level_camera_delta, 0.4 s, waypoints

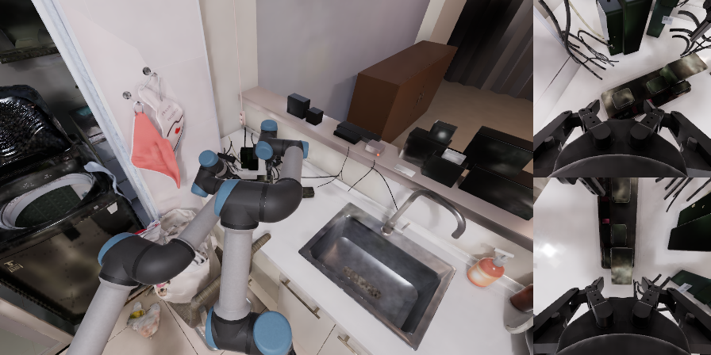R 10 882 965, 0 100 0, -2 0 100, 74. L -190 907 942, 21 87 45, 91 0 -41, 85. Camera 989, 0 69 73, 100 0 0

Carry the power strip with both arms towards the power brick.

R501536498500499500499 L507529515500499500500
